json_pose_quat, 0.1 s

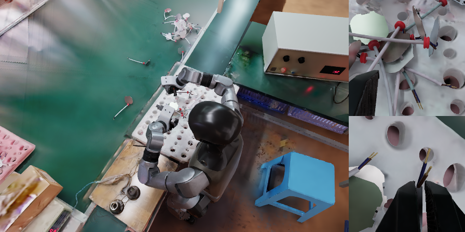R 358 -221 117, 45 23 -86, 66 -73 15, 4. L 244 -92 160, 9 -82 -57, -100 -9 -3, 50. Camera -50 303 983, 30 -42 -86, -81 -58 0
{"right": {"position": [0.358, -0.221, 0.117], "rotation": [0.021, -0.894, -0.365, -0.259], "gripper": 0.004}, "left": {"position": [0.244, -0.092, 0.160], "rotation": [0.303, 0.647, -0.604, 0.354], "gripper": 0.050}}

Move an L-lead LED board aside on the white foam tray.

{"right": {"position": [0.359, -0.259, 0.104], "rotation": [-0.041, -0.889, -0.385, -0.243], "gripper": 0.000}, "left": {"position": [0.238, -0.102, 0.142], "rotation": [0.299, 0.626, -0.626, 0.355], "gripper": 0.032}}
